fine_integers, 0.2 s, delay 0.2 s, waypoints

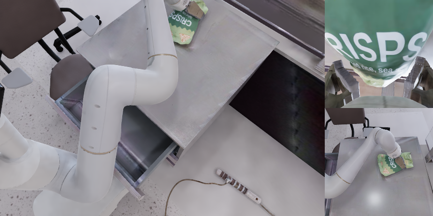R 837 58 24, 56 -11 -82, 0 99 -13, 133. Camera 230 -327 676, 27 24 -93, 67 -74 0
83715,5809,2364,-479,25408,-1733,13301

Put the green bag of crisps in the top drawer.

83898,5684,1416,-474,25416,-1742,12732
